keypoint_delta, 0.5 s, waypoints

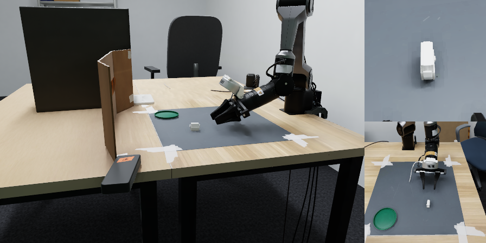R 108 260 837, -89 42 -14, -16 -1 99, 40. Camera 300, 0 31 95, 100 0 0

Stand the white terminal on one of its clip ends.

R440518485497501510501501499
